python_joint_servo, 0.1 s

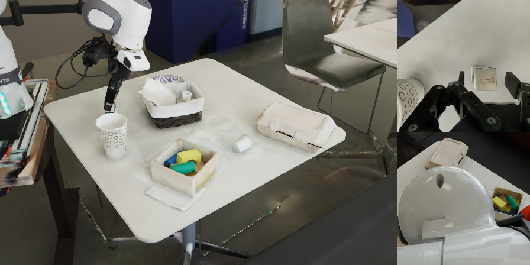R joints -1 6 -16 -147 -1 133 -6, 333 -114 86, -34 7 -94, 20 98 0, 64. Camera 428 -1177 684, 15 81 -57, 99 -17 1
arm.servo_j([-0.014, 0.112, -0.288, -2.565, -0.022, 2.324, -0.102])
arm.gripper.move(0.064)

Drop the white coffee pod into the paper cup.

arm.servo_j([-0.014, 0.100, -0.289, -2.568, -0.026, 2.316, -0.099])
arm.gripper.move(0.070)
